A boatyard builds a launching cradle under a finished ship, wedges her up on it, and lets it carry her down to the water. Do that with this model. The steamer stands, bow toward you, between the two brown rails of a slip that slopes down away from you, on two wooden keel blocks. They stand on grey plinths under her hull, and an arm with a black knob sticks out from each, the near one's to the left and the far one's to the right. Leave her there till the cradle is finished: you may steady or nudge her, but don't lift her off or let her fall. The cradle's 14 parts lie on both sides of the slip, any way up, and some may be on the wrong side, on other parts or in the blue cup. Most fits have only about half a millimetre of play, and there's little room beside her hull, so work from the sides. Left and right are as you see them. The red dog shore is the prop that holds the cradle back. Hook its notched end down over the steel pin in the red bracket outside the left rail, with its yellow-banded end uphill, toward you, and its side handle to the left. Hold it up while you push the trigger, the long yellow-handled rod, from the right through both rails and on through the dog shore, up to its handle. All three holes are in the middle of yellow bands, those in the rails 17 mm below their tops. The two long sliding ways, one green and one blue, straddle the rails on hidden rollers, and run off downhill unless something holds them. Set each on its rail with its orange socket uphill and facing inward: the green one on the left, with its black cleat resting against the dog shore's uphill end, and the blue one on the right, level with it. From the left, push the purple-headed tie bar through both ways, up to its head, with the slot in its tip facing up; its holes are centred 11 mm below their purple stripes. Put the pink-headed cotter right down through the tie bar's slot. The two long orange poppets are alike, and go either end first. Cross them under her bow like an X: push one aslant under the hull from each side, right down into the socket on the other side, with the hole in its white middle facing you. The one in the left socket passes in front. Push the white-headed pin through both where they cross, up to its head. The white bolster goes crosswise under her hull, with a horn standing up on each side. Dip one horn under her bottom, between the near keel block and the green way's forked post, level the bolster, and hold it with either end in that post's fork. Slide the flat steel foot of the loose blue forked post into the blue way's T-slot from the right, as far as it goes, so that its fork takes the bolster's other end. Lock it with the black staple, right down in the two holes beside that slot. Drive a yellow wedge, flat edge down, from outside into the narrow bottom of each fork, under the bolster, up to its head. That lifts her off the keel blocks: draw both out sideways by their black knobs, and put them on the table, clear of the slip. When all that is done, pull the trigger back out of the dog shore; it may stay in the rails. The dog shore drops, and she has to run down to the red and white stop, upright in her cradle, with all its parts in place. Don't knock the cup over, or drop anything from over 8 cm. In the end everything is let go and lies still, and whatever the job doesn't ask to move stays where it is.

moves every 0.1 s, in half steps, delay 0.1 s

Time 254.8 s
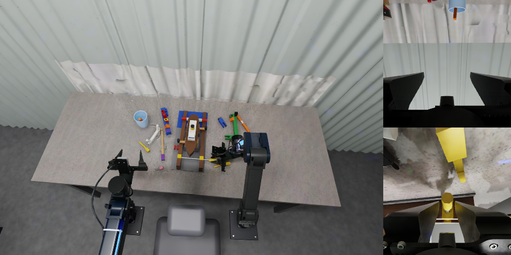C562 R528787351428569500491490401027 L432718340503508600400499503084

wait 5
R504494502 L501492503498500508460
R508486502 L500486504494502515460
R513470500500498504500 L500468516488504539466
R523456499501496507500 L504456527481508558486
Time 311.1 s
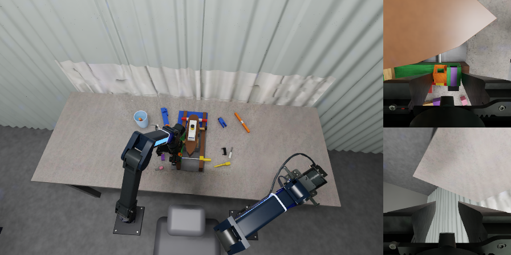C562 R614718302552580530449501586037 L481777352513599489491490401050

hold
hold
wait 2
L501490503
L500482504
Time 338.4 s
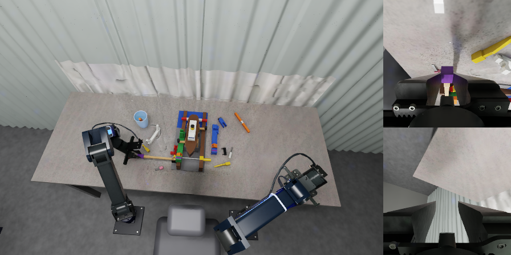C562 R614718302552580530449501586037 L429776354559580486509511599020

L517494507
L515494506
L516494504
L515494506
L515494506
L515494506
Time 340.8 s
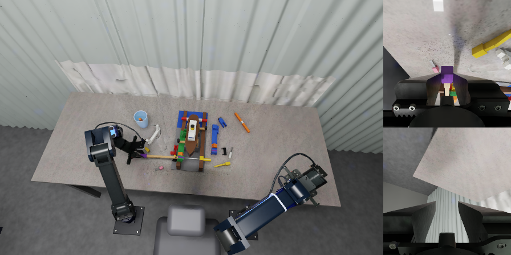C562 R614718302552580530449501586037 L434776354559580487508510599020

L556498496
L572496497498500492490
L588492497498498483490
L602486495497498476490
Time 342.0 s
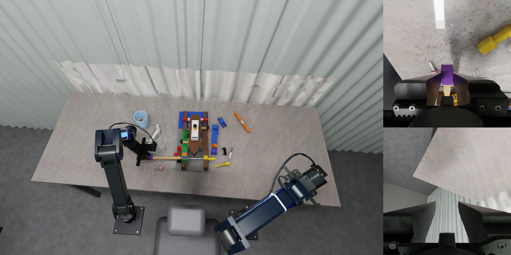C562 R614718302552580530449501586037 L442780352544589486508512599020

L604466501498496456490
L605466504499498454490
L602466504501498455490
L597464504501496455490
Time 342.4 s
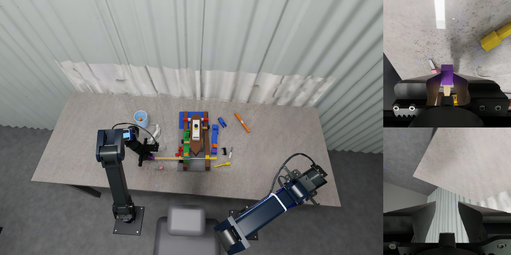C562 R614718302552580530449501586037 L444780351543589485507513599020

L593464504501496455490
L590464505501498455490
L590464505501498455490
L589464507501498455490
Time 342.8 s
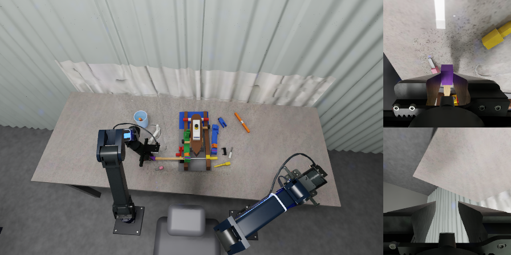C562 R614718302552580530449501586037 L445780351543589485507513599020

L588464504501498455490
L588464504501498455490
L588464506501498455490
L588464506499498454490
L588464504499498454490
L588464504502496454490
L588466504502496454490
L588464506500498453490
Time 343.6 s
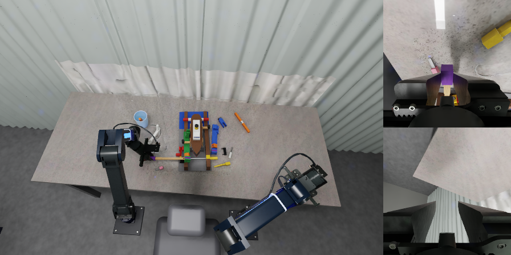C562 R614718302552580530449501586037 L445780351543589486507513599020

L500500500500500500490
hold
L504500500
L506500501
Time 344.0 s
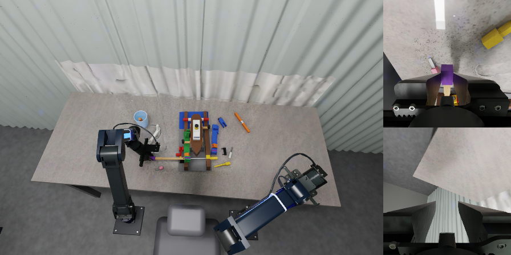C562 R614718302552580530449501586037 L445780351543589486507513599020

L506500501
R499502511499494502540 L506500501
R498506521496486503540 L506500501
R493516555494462506531 L506500501
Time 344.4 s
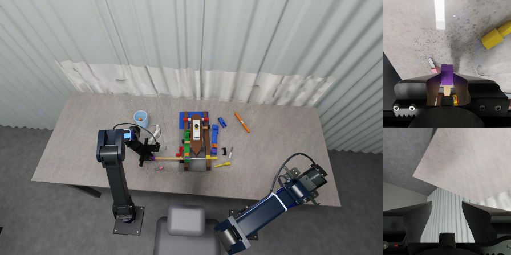C562 R614718303551581530448502585060 L445780351542589486507513599020

R490522583493442510512 L506500501
R480528605493428510500 L506500501
R475532611493422510500 L506500501
R463536612495418509500 L504500500
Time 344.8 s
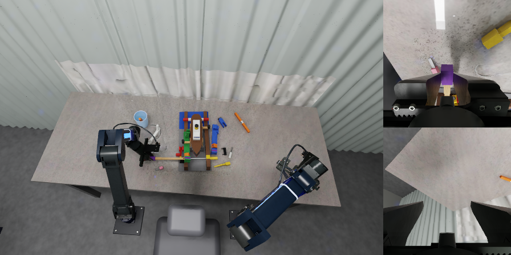C562 R612723318533586540422501562081 L445780351542589486507513599020

R455538610499418511500 L504500500
R445542604502420510500 L504500500
R441542602504420509500 L504500500
R433546596506422510500 L504500500
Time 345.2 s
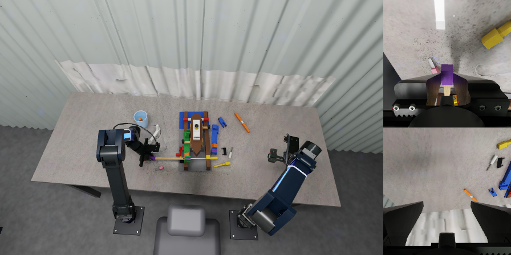C562 R603732338503588547402494516081 L445780351542589486507513599020

R427548590510424510500 L504500500
R420550582512426511500 L504500500
R414550577513428514500 L504498500
R409552569515430515500 L504498500
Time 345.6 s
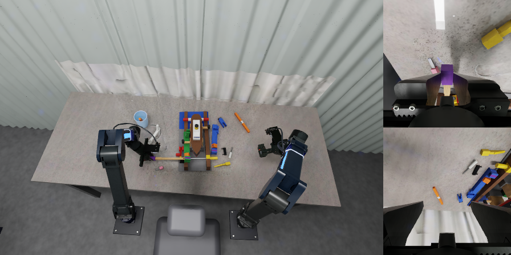C562 R590742354475585545405488470081 L445780351542589486507512599020

R404554562517432516500 L504498500
R399556553518434517500
R396558547520436518500 L504498500
R394558537521438520500
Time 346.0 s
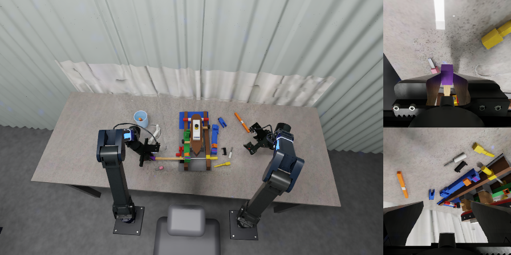C562 R574753365450578537427485433081 L445780351542589486507512599020

R394558529520440522500
R390558519522442523500 L504498500
R391560510521446525500
R395558501521452525500
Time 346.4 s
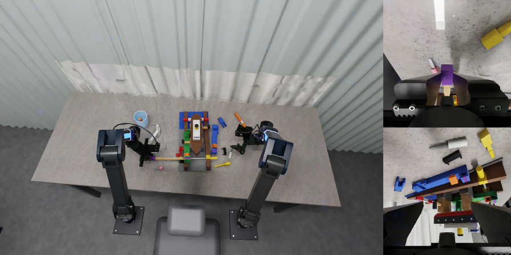C562 R555764371430567524457488410081 L445780351542589486507512599020

R401554495519456524500
R414546491517462523500
R426540486514468521500
R448526486508480518500 L504498500
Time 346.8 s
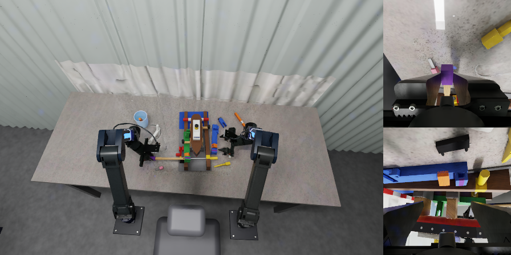C562 R538775371418556511485497401081 L445780351542589486507512599020

R468514488504488514500 L504498500
R484504492500496509500
R490502490497498505500
R492502489495500504500 L504498500
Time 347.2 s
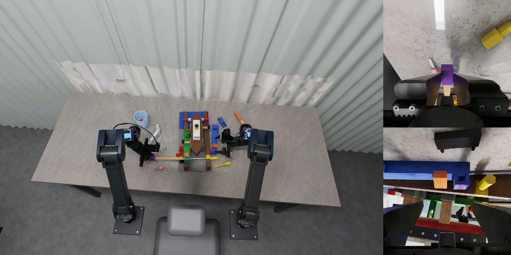C562 R534777371415552508492502400081 L445780351542590486507512599020

R494502490494500506500
R494500490494500506500
R493500492494498506500
R494502490495500504500
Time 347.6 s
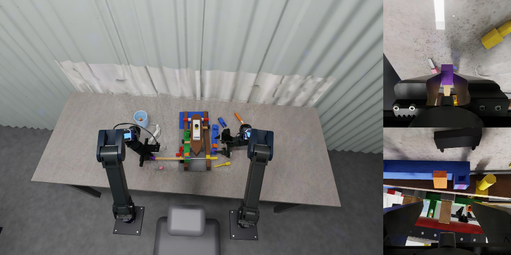C562 R533777371414551508492502400081 L445780351542590486507512599020

R497502494
hold
R499496502
R499498502
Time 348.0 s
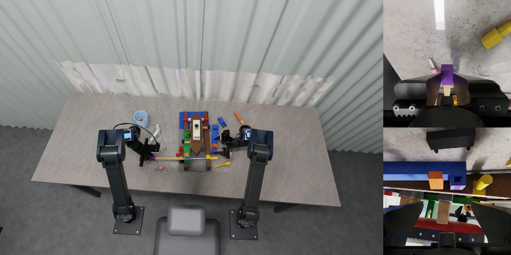C562 R533778370414550507492500400081 L445780351542590486507512599020

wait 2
R500506500
R500514500
R500532500
R501546498
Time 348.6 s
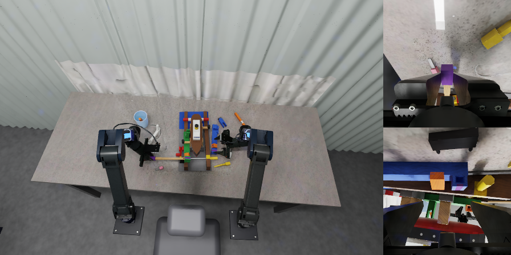C562 R533779370414550508492501400081 L445780351542590486507512599020

R501546498
R500538500
R499524502
R500516500
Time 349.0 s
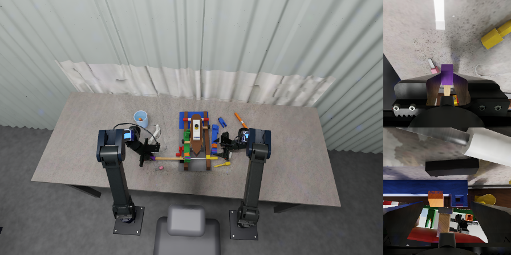C562 R533786370414550507492500400081 L445780351542590486507512599020

R500508500 L504498500
R501506498
R501506498498498499460
R499506497498498499460
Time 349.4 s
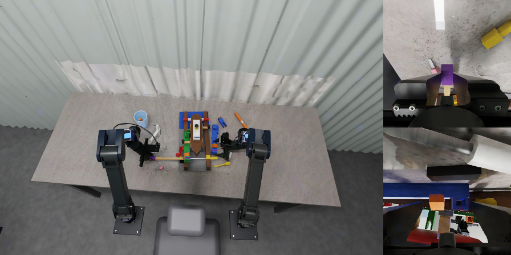C562 R533787370414550508492501400075 L445780351542590486507512599020

R500506496498500499460 L504498500
R502506496498500499460
R502506496499500497460 L504498500
R501504498499498497460
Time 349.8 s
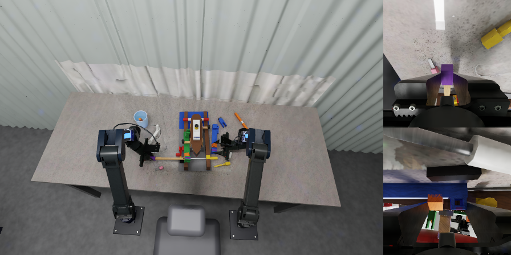C562 R533787370413549508491500400057 L445780351542590486507512599020

R501506498
R502506496
R504504497
R503504499
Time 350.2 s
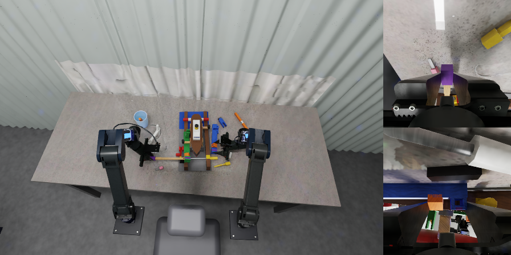C562 R533787370413549507492500400057 L445780351542590486507512599020

R501504498
R501504498
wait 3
L504498500
hold
L504498500
hold
R501494498 L504498500
R501486498
R503464499 L504498500
R504442500
R515422501
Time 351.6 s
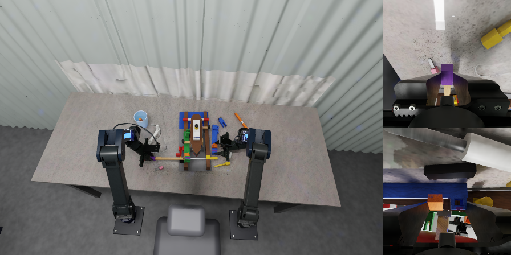C562 R533786369415553505493498400057 L445780351542590486507512599020

R527408505503502511490 L503498499
R522404484502498513490
R507406461499494511490 L504498500
R488414437493490512490 L504498500
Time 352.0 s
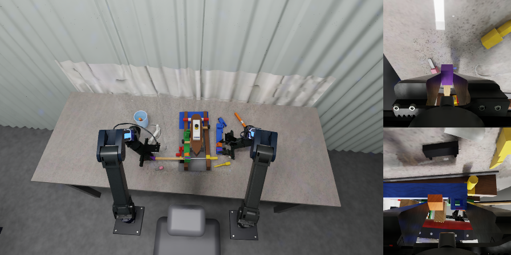C562 R539775365416554502494495400057 L445780351542590486507512599019

R480424426492490511490 L503498499
R469454443495492513490
R460480465499496511490 L504498500
R449502493503500511490 L504498500
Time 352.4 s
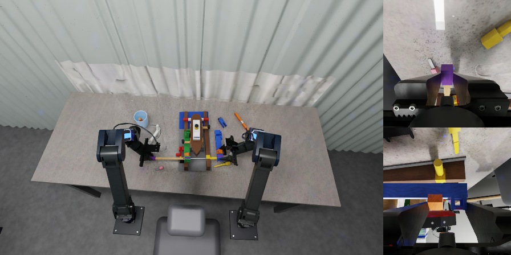C562 R537768351416553491501486401057 L445780351542590486507512599019

R443508513508504511490
R444504529510506512490 L503498499
R443498531506506514490
R454486530505508516490 L503498499
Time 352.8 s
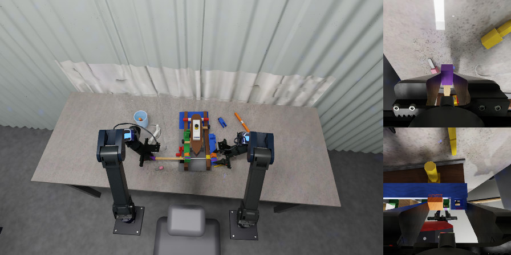C562 R529774350417555490503486401058 L445780351542590486507512599019

R456478522506504519490 L504498500
R461472518506502519490 L504498500
R463470514508500520490
R465470511507500522490
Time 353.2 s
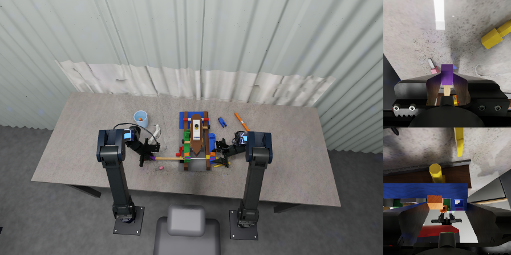C562 R528775352418557491500485401057 L445780351542590486507512599019

R465470511507500522490
R465470511507500522490
R465468511507500522490
R465468511507500522490
R465470511507500522490
R465470511507500522490
R467468512507500522490
R467468512507500522490
R465470511508500520490
R465468511509500521490
R500500500500500500490
hold
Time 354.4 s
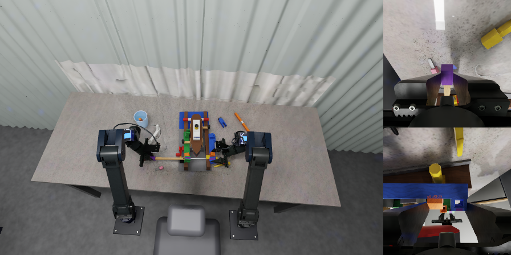C562 R528776352419557491500485401057 L445781351542590486507512599019

R496496503
R496494503
R496494503
R499480502505500507490
R501466503507500513490
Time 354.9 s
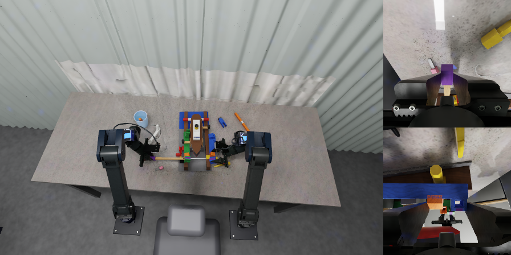C562 R528776352419558491500485401057 L445781351542590486507512599019

R503454504508502518490
R499442506510502524490
R515436510510504524490
R531432510508504518490
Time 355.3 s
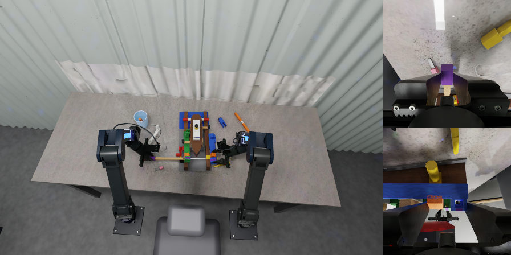C562 R529772350417555490503487401057 L445781351542590486507512599019

R524446510506504514490
R504462509505504512490
R494476511506504510490
R492478511506504510490
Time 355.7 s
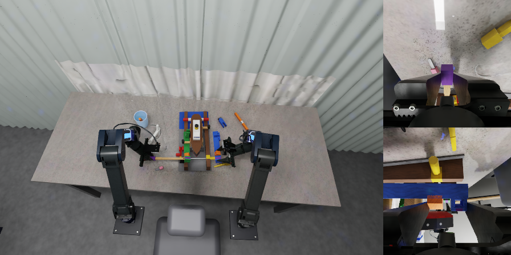C562 R534768350415553491502488401057 L445781351542590486507512599019

R492476514506504510490
R493476512506504510490
R494478511504504509490
R496486507502502505490
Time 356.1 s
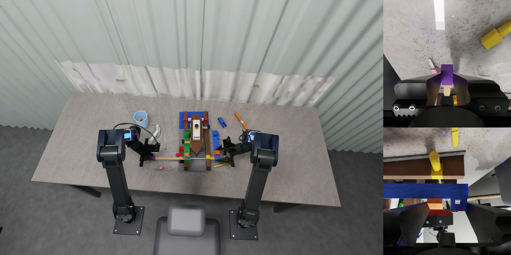C562 R533766351414551493502489401057 L445781351542590486507512599019

R498494504
hold
hold
hold
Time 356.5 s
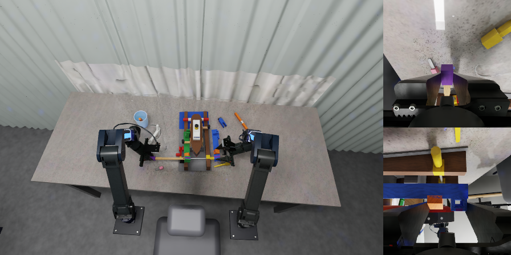C562 R533765351413549493502490401057 L445781351542590486507512599019

hold
L501498494500496500490
L499496488
L497494485500492500490
L496494482499492502490
L494494481499492502490
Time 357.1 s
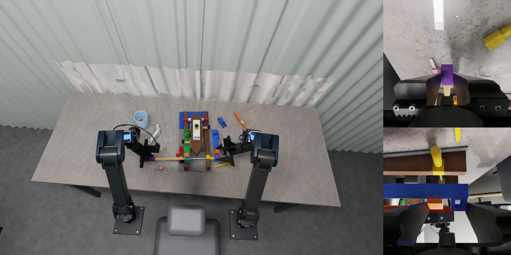C562 R533765352413549493502490401057 L445780350542590488504512599020

L493494483499492502490
L493494487
L492494489499496502490
L490494485501496503490
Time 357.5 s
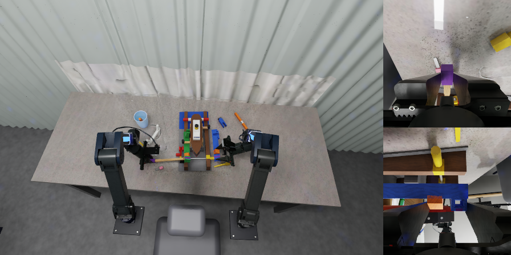C562 R533765352413549493502490401057 L445780347542590489499512599020

L490494488
L490496493
L490498497
L490498497
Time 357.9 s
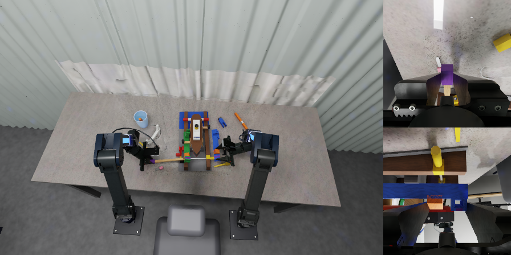C562 R533765352413549493502490401057 L445779346542590490497512599019

L490498497
L490498497
L490498497
L490500497
L491500500
L490502502
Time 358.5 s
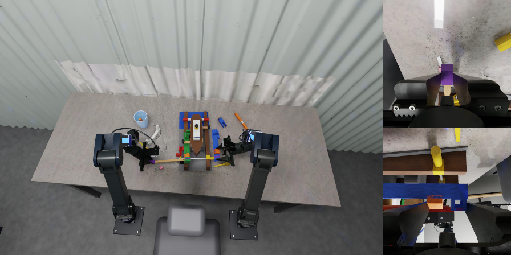C562 R533765352413549493502490401057 L445779346543590490498512599019

L492502502
L492502502
L492502502
L495502502
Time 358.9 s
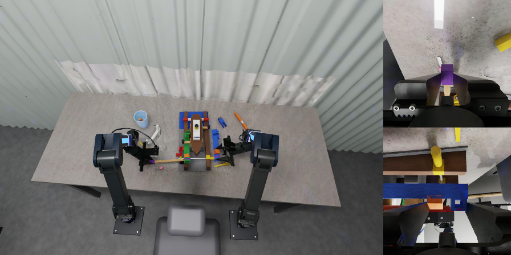C562 R533765352413549493502490401057 L445779346543590490498512599019

L495502502
L496502503
hold
hold
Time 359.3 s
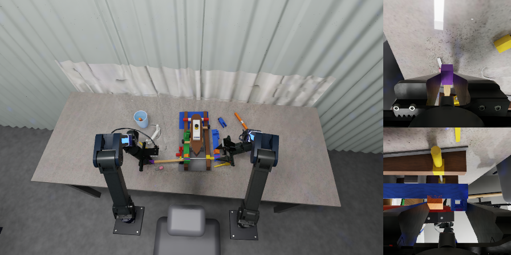C562 R533765352413549493502490401057 L444779346542590490498512599019

hold
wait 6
L500494500500500504490
L502490501499500506490
L502486501500500509490
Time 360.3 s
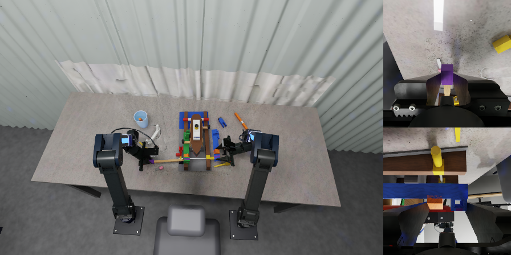C562 R533765352413549493502490401057 L444779346540591490498511599020

L503484499498500508490
L500488500499500506490
L499492502499500506490
L499496502
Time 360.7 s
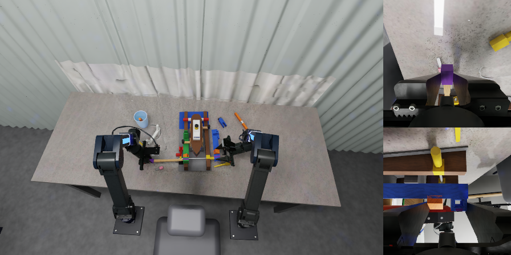C562 R533765352413549493502490401057 L444777346536593490498512599020

hold
hold
hold
L501496503
L504496505499504502490
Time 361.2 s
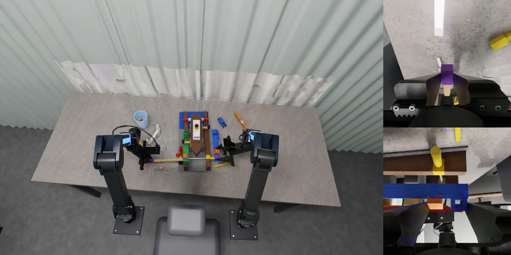C562 R533765352413549493502490401057 L444776347535593490498512599020

L509498505
L515500501
L519502499
L522502498
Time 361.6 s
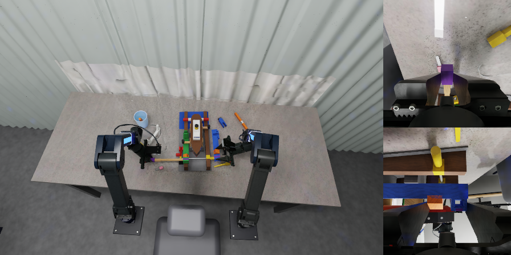C562 R533765352413549493502490401057 L446776347533594489499512599020

L521502500
L519502499
L513502500
L513502500
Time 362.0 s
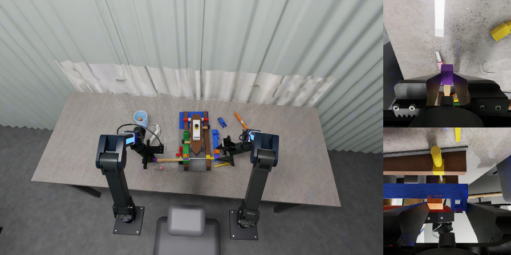C562 R533765352413549493502490401057 L449776347534594489499512599020

L515502501
L512502499
L506500501
hold
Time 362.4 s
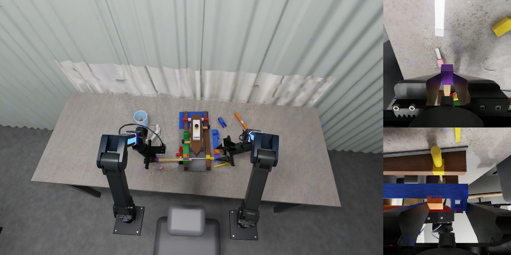C562 R533765352413549493502490401057 L451776347534593489499512599020

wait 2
R491506500499502506490 L509502500
R483512498501502512490 L516502500
R478516499500502513490 L522502501
R478516499501502514490 L520502501
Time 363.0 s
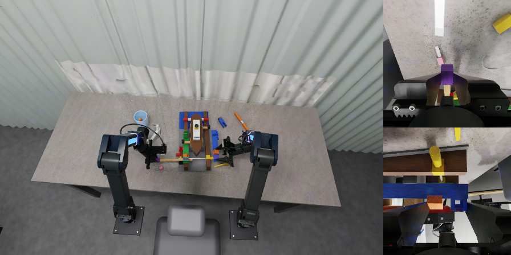C562 R531766351411546494501489401057 L453776347534593489499512599020

R478512504502502510490 L520502501
R478508507 L520502501
R479508509 L521502500
R481508510 L520502501
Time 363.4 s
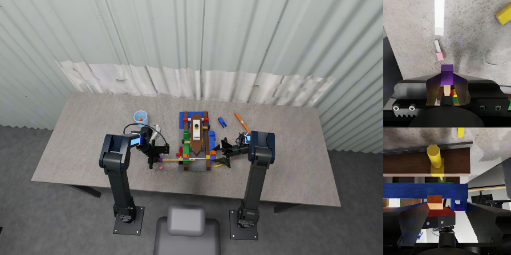C562 R528768351409541495501490401057 L456776347534593489499512599020

R487506507 L513502500
R490504506 L511502501
R488506505 L512502502
R487506507 L515502501
